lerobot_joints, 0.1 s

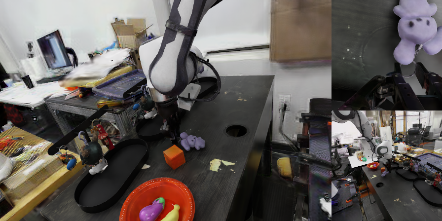R joints 12 37 -5 -115 6 152 -8, 587 73 27, -2 1 -100, -16 99 1, 29. Camera 243 539 449, 54 -70 -46, -84 -50 -22
{"j1.pos": 11.8, "j2.pos": 37.3, "j3.pos": -4.8, "j4.pos": -115.1, "j5.pos": 6.2, "j6.pos": 152.2, "j7.pos": -7.9, "grip.pos": 33}

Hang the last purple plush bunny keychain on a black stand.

{"j1.pos": 13.7, "j2.pos": 38.7, "j3.pos": -5.7, "j4.pos": -114.0, "j5.pos": 6.5, "j6.pos": 153.3, "j7.pos": -3.9, "grip.pos": 0}
